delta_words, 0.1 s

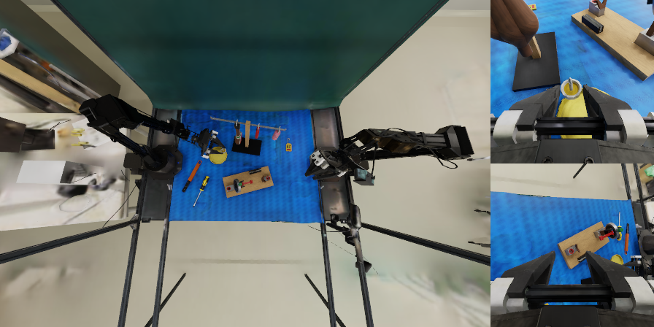R 261 533 59, -54 69 -48, -83 -51 20, 44. L -126 744 228, 84 47 -26, -31 3 -95, 29. Camera 802, 0 98 20, 100 0 0

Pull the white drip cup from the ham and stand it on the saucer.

R right 0 open 1 L left 14 down 5 near 11 cw 1 tipleft 2 close 12
